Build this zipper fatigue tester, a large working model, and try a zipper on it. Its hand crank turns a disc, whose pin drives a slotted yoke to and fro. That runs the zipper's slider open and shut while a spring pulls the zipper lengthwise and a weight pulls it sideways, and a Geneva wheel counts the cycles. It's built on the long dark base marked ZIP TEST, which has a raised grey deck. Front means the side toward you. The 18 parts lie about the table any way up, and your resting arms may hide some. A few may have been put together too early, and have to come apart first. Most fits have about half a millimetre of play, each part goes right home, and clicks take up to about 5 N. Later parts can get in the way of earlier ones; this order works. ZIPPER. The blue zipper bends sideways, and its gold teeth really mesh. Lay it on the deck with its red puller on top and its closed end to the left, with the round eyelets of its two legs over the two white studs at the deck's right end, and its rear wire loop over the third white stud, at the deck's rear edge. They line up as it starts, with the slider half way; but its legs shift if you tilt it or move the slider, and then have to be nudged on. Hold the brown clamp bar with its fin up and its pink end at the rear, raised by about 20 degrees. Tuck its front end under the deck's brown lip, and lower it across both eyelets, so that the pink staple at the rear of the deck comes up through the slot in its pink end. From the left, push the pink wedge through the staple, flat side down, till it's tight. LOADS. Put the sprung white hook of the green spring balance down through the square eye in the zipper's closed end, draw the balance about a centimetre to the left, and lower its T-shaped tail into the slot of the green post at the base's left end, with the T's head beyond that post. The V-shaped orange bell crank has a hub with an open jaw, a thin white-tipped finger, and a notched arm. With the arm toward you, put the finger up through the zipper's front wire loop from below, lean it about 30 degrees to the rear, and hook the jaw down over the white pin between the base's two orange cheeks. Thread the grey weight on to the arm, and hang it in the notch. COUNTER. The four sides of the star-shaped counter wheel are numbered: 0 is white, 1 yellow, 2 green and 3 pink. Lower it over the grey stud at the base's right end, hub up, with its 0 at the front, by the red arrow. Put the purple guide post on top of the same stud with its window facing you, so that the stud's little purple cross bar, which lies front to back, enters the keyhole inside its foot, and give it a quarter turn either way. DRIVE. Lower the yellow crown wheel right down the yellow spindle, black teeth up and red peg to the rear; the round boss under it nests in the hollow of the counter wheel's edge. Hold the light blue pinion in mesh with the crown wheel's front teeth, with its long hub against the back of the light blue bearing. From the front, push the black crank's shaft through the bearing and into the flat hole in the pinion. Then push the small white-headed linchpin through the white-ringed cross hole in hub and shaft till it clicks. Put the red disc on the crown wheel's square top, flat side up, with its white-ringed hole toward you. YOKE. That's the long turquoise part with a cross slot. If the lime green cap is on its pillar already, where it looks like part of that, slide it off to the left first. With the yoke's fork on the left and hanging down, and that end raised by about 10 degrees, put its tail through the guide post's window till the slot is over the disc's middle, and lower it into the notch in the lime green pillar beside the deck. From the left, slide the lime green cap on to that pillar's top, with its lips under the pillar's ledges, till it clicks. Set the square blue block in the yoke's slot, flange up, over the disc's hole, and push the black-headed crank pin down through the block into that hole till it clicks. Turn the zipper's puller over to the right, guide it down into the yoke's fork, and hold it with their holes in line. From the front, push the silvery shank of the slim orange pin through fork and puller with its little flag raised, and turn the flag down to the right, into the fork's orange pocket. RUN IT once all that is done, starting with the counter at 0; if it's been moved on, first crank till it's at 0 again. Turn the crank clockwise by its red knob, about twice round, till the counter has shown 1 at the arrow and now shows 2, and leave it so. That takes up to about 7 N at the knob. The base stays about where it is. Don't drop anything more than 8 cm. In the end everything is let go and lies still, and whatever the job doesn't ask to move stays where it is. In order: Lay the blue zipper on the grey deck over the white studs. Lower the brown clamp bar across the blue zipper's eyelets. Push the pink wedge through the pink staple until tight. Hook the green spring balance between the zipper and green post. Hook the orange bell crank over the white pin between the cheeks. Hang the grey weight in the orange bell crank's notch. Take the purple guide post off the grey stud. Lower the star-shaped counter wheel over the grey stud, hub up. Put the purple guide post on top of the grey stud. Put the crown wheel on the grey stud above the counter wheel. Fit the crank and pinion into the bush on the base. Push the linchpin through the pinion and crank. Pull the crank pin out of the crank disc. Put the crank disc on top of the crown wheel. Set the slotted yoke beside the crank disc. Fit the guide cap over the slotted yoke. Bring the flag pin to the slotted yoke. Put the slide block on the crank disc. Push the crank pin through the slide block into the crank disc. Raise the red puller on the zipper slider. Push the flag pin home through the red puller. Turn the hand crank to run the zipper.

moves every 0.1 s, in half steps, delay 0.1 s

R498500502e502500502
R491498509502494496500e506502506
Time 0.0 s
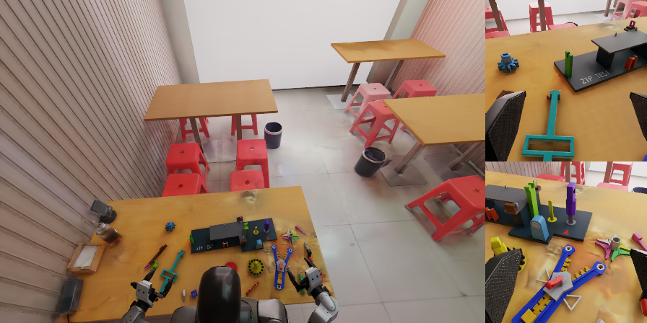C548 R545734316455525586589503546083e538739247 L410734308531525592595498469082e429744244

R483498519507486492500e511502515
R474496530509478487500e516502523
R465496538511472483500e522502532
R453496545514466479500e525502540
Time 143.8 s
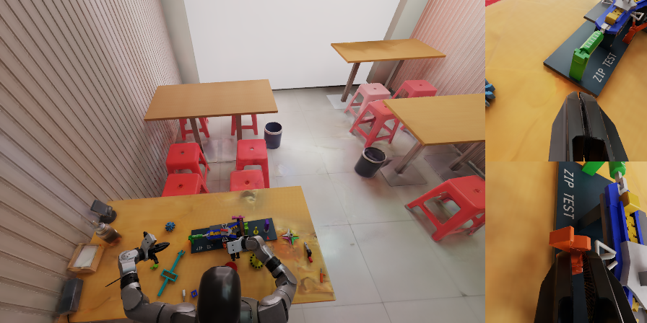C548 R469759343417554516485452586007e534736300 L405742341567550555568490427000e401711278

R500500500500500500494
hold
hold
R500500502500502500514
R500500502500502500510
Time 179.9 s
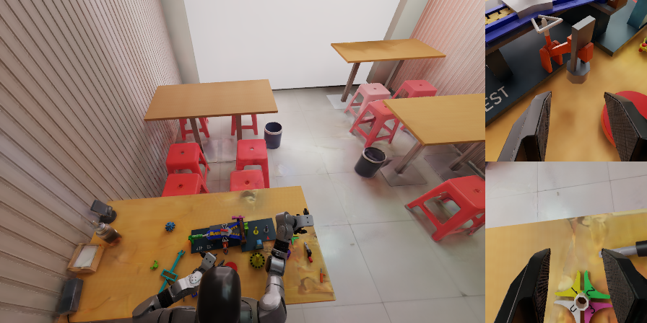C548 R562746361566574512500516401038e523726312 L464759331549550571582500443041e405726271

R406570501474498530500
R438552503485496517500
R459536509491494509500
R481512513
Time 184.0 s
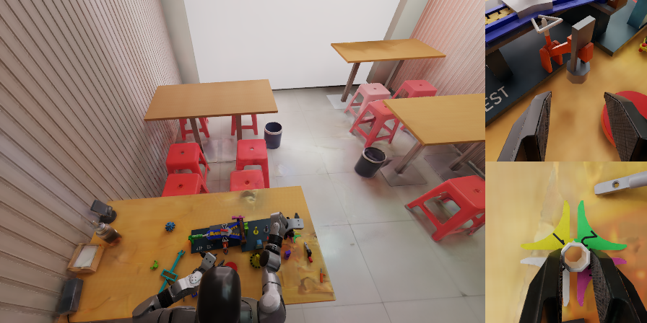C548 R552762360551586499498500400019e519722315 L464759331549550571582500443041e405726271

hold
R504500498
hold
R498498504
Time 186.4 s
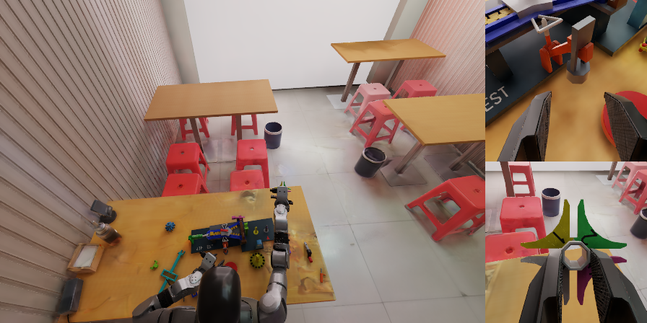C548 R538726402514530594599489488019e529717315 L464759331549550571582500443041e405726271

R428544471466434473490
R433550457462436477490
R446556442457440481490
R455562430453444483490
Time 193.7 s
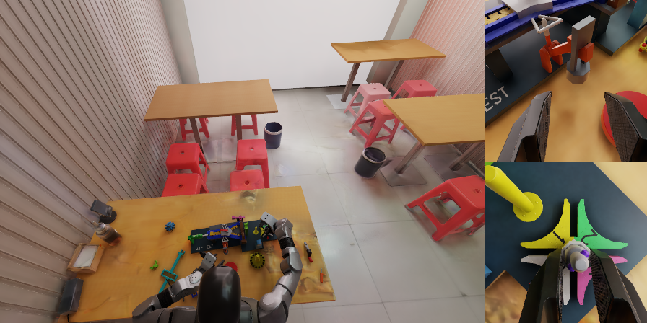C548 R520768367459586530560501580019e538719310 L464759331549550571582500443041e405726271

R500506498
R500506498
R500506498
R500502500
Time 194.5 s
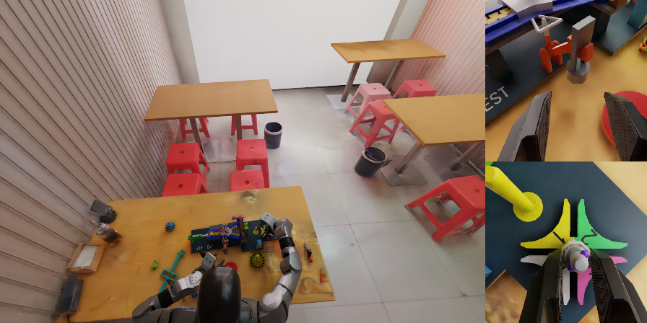C548 R520768367459586529560501580019e538718310 L464759331549550571582500443041e405726271

R500498502502500500520
R498498500500500502513
hold
hold
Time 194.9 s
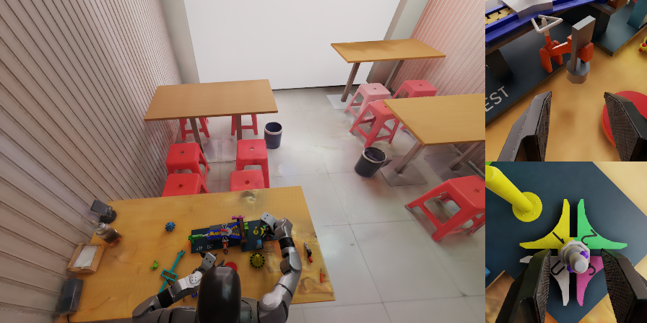C548 R520768367459586530560501580037e538718310 L464759331549550571582500443041e405726271

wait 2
R504492498
R508484497
R511472491
R515466483
R513464483
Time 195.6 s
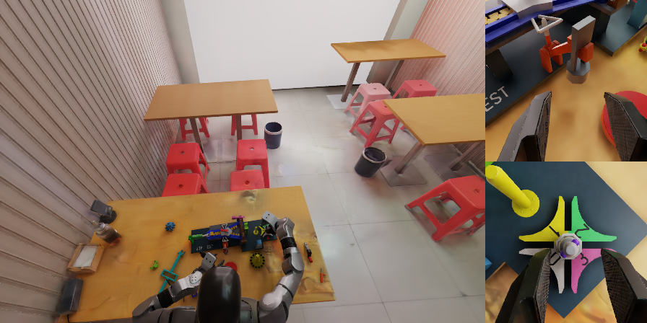C548 R522764366460586531560499580037e540717309 L464759331549550571582500443041e405726271

R509466483
R503480488
R501492492
R498500496
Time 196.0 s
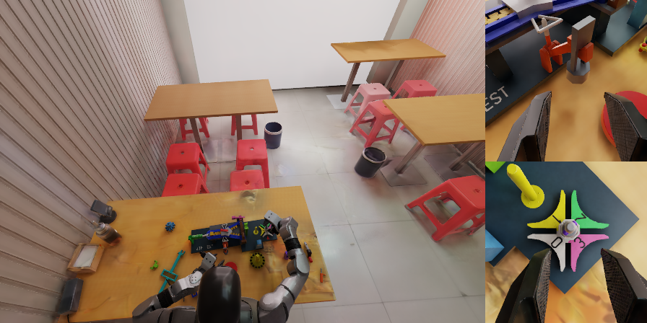C548 R524759364460586531560499580037e544715307 L464759331549550571582500443041e405726271

hold
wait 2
R502488496508498503509
R501474492516496503509
R494438504544490507505
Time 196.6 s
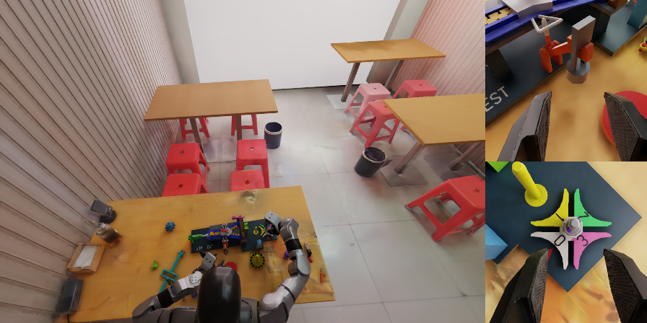C548 R525758363459585531559499580043e546715306 L464759331549550571582500443041e405726271

R485408515567484513500
R476374522585482518500
R468348524593484523500
R467330512594490527500
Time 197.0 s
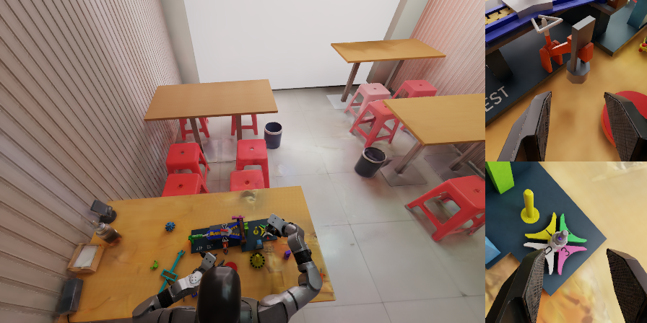C548 R525746364451567556555474580046e553717295 L464759331549550571582500443041e405726271

R470320498592496533500
R475314480585502538500
R482314467579504544500e509516455
R496324452568512553500e505520456
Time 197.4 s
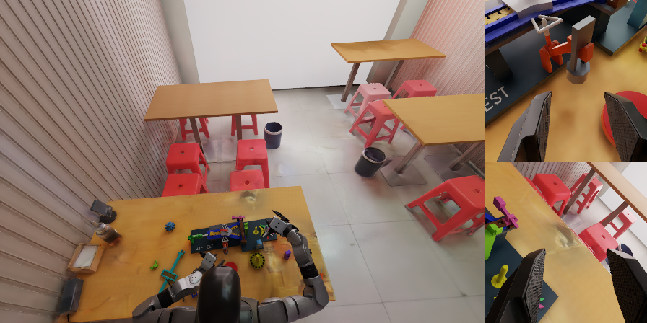C548 R520719364442521578562450560046e557721285 L464759331549550571582500443041e405726271

R504334442558516562500
R524368442539526573500
R542402449522532576500
R557462466499536570500
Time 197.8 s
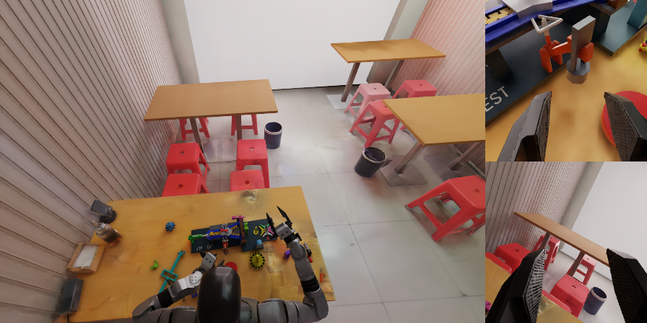C548 R522693355454474585586464536046e556727279 L464759331549550571582500443041e405726271

R562502478483536565500
R561552488466538556500
R555580490456538549500
R549610488447538540500e495510462
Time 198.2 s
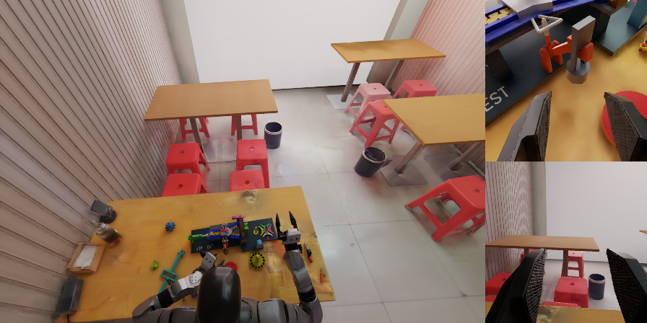C548 R532694351488471595599504514046e552733275 L464759331549550571582500443041e405726271

R543630483441538534500e497506460
R534646472436536527500
R523654464434532523500
R512658451431528515500
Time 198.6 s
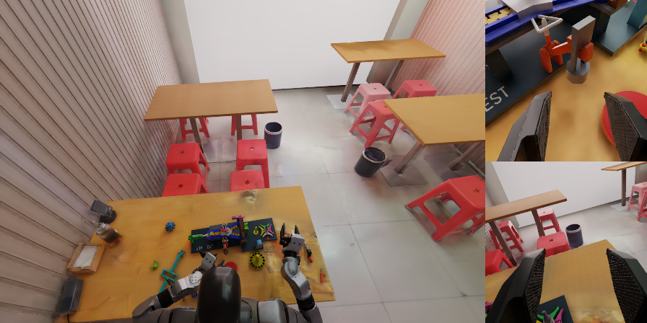C548 R540715348515505599596523484046e551735268 L464759331549550571582500443041e405726271

R504658442429524509500
R495656431429516505500
R489654425430512503500
R487642427436508499500
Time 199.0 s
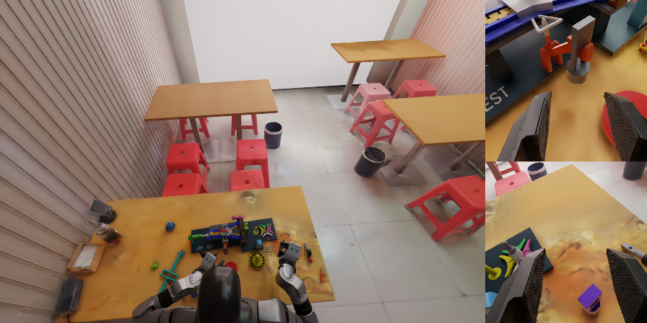C548 R541741338527545585591517462046e549737263 L464759331549550571582500443041e405726271

R483632433440504496500
R487600455458502495500e493504489
R492574475472500496500e496502496
R497542486486502497500
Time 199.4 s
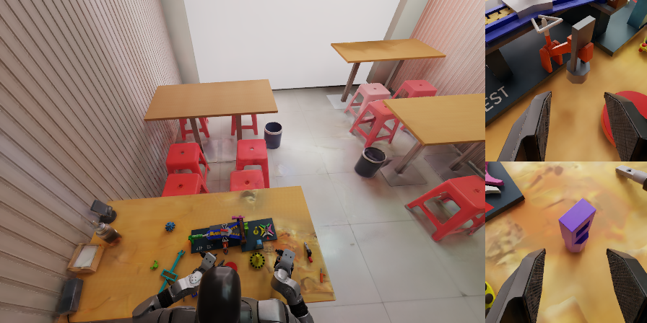C548 R539760329529568568590504457046e546738260 L464759331549550571582500443041e405726271

R499522490494502500500
R497510492
R499508492
R499508492
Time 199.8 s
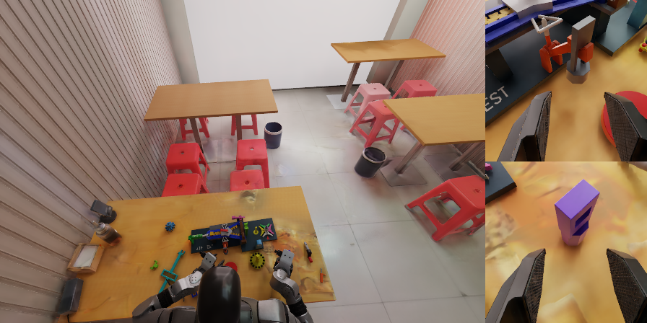C548 R539763328530569565590502456046e546738260 L464759331549550571582500443041e405726271

R499508492
R498506494
R498504496
hold
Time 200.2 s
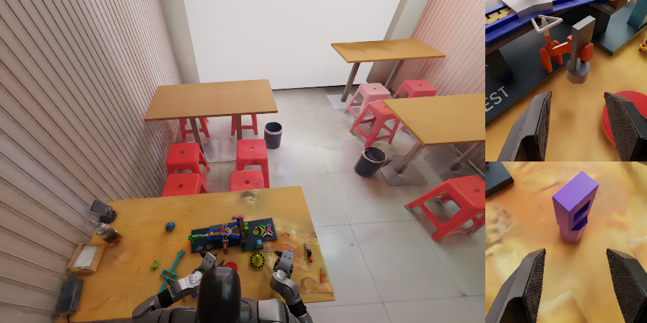C548 R539764327530570565590502456046e546738260 L464759331549550571582500443041e405726271

hold
hold
R503508510500498500491
R508518521500498500491
R516530529498500498495
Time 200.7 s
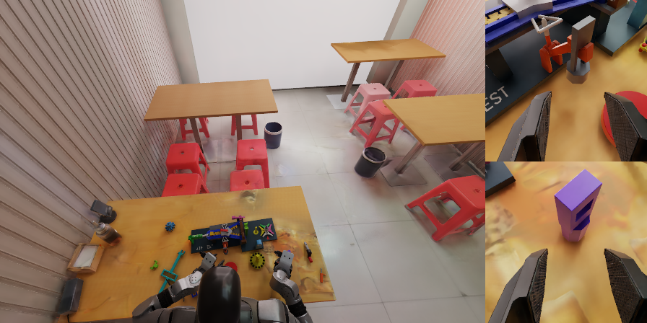C548 R538765328529570565590502457040e546738260 L464759331549550571582500443041e405726271

R518534529
R518532525
R516530523
R511518515
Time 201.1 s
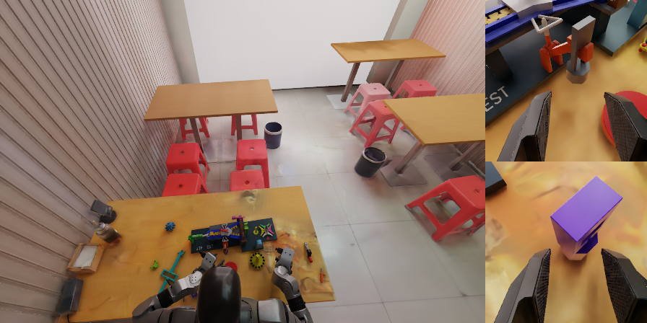C548 R541770333530570565590501457038e546739263 L464759331549550571582500443041e405726271

R506510506
R502502502
hold
R502500502500500500474
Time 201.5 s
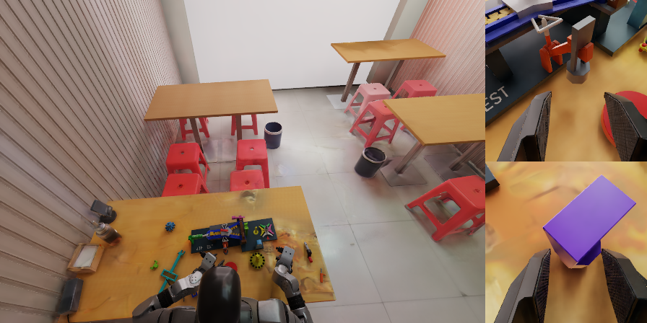C548 R542772334530570564590501457038e545740264 L464759331549550571582500443041e405726271

R502500502500500500474
R502500502502500500487
R502500502500500500488
R502498500500500500488
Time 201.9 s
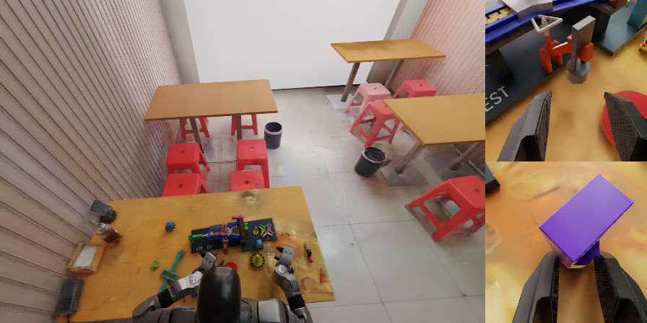C548 R542772335530570565590501457024e545740264 L464759331549550571582500443041e405726271

R502500500500500500488
R500492500
R500484500
R498470500
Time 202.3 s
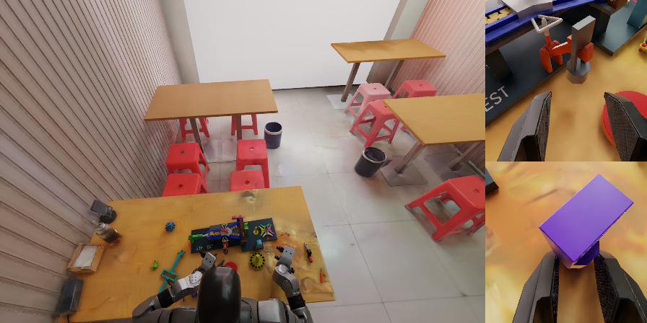C548 R542772335530570565590501457024e546739265 L464759331549550571582500443041e405726271

R498458500
R498458500
R496462500
R496478500
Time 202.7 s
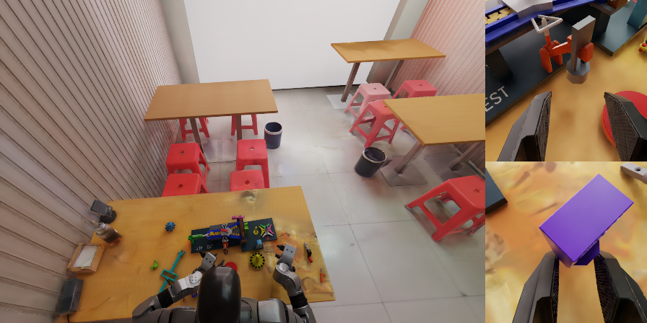C548 R542765335531570565590501457024e547738266 L464759331549550571582500443041e405726271

R496490500
hold
hold
hold
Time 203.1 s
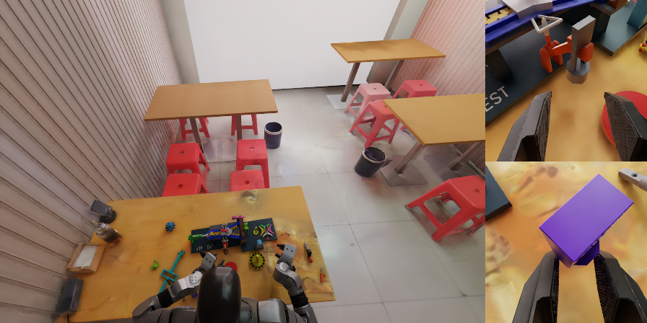C548 R542764335530570565590501457024e548738266 L464759331549550571582500443041e405726271

R493502487500500502490
R486508473498500504490
R479514456496500506490
R474516448495500508490
R475514456498500506490
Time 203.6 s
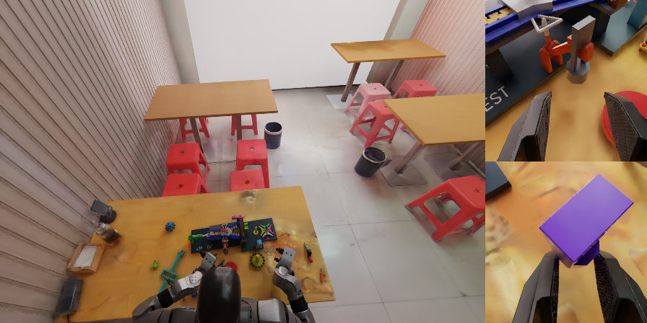C548 R540766329528573563590502457024e547738262 L464759331549550571582500443041e405726271

R480508468500500504490
R489510485
R494516494
R498522498
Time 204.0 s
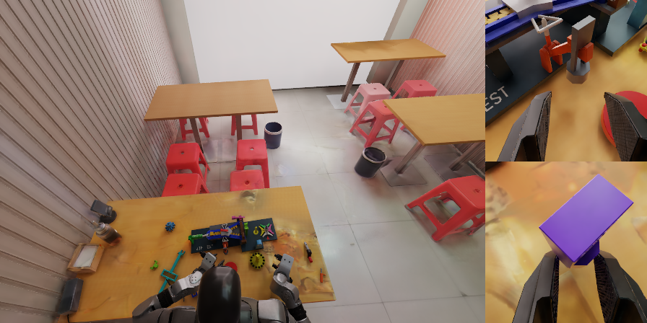C548 R537768324527574562590504457024e545738256 L464759331549550571582500443041e405726271

R500526498
R500522496
R498516496
R498514496
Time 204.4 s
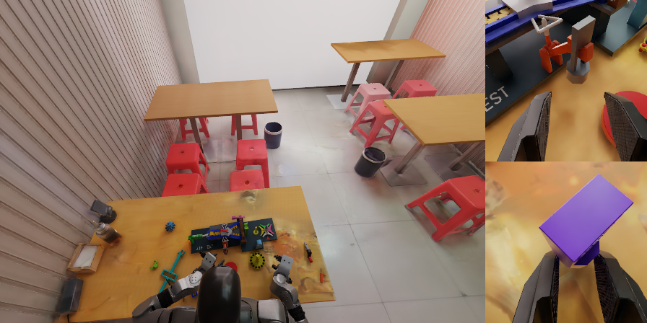C548 R537771324527574562590504457024e544739255 L464759331549550571582500443041e405726271

R498514496498500502490
R498512496
R498508496
R498506496
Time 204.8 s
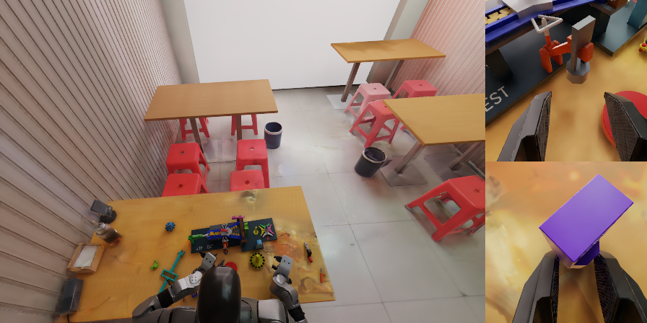C548 R537772324526574562590504457024e543739255 L464759331549550571582500443041e405726271

R498504496
R498504496
R498504498
R500504498
hold
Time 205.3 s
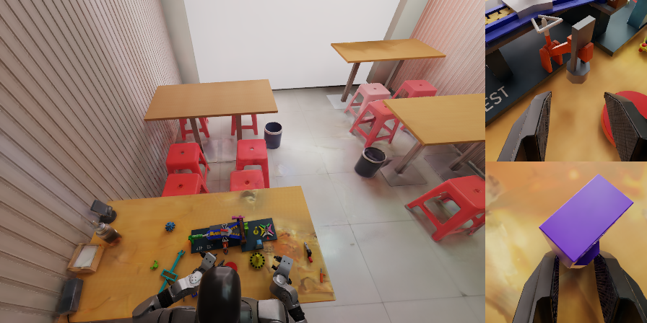C548 R537772323526574562590505456024e543739255 L464759331549550571582500443041e405726271

hold
hold
R498500500
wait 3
R500500500500500500515
R500500500500500500515
R500498500502500500511
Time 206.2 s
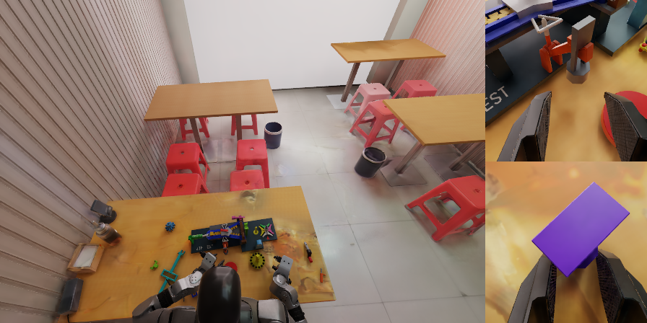C548 R537772323526574562590504457032e543739255 L464759331549550571582500443041e405726271

hold
R500496502
R500496504
R500496502
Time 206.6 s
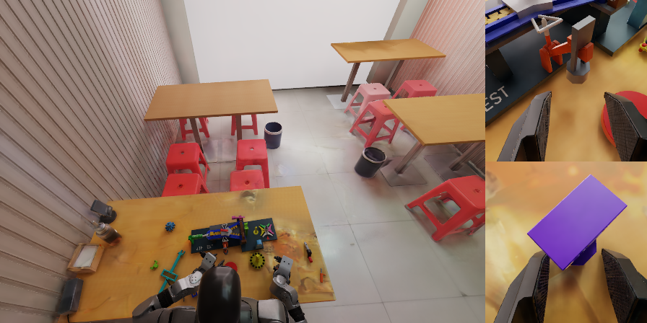C548 R537773323526574561590504457038e543739255 L464759331549550571582500443041e405726271

R496490498
R495484490
R492474477
R488466469
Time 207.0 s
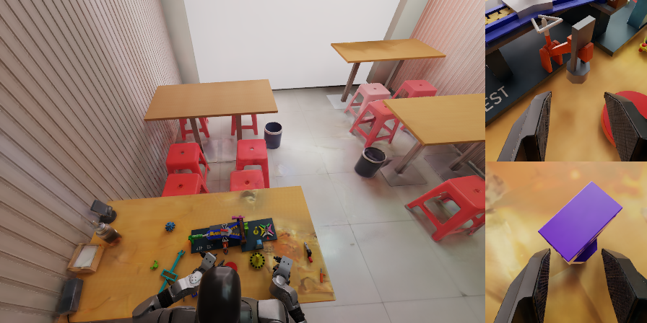C548 R536771322526574562590505457038e543738254 L464759331549550571582500443041e405726271

R486462471
R488462473
R493476483
R497490492
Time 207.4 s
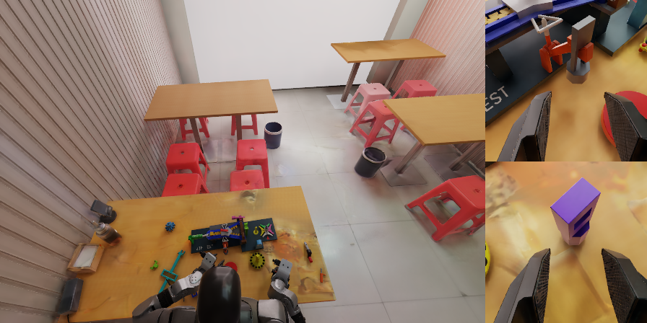C548 R534764318526573563590505457038e544737251 L464759331549550571582500443041e405726271

hold
R500502496
R500502496
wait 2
R506516506500500494500
R509528515505500486500
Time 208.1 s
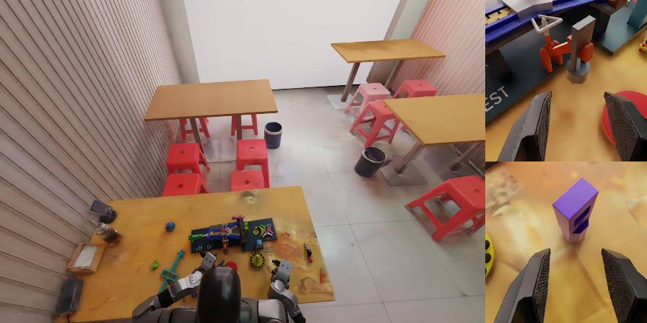C548 R534764317526573563590505457038e543737251 L464759331549550571582500443041e405726271

R516538523503500486500
R516536529503500492500
R516532527
R516530523
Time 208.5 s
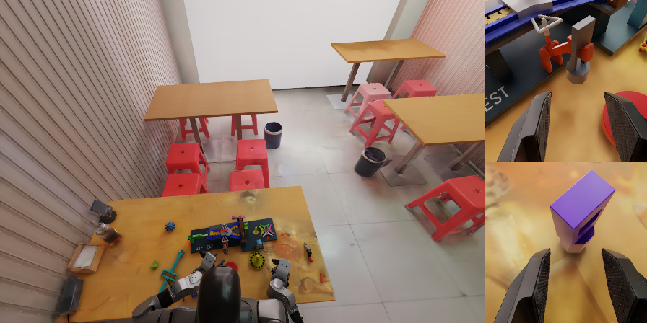C548 R535770321529571564590501457038e542739252 L464759331549550571582500443041e405726271

R511518515
R505508508
R502502504
hold
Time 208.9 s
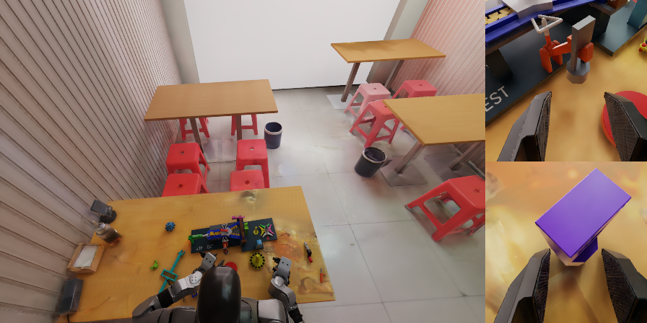C548 R537773323530571564590501457038e541739253 L464759331549550571582500443041e405726271

R502500502500500500473
R502500502502500500473
R500500502500500500486
R502500502500500498489
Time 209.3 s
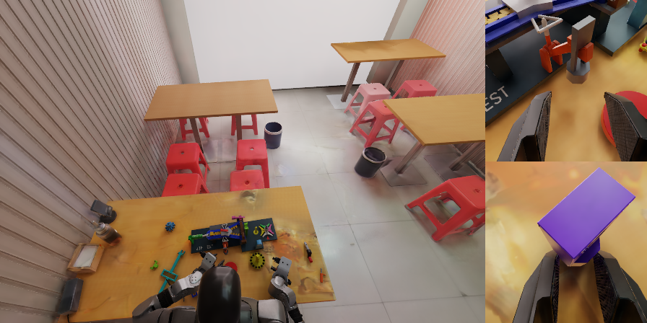C548 R537773323529571564590501457024e541740254 L464759331549550571582500443041e405726271

R500500500500500498488
R500500498500500500488
R500492498
R500486500
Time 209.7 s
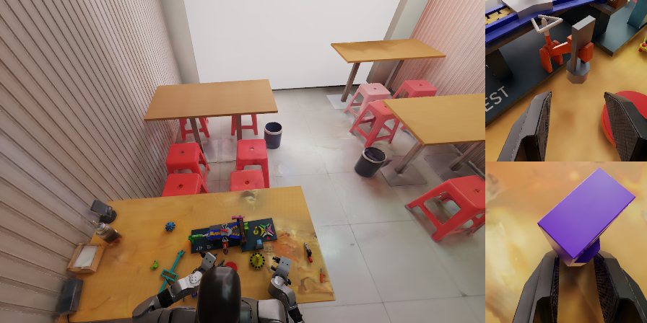C548 R537773323530571564590501457024e542739254 L464759331549550571582500443041e405726271

R500470500
R498458502e525488516
R496456502e525488518
R496462500
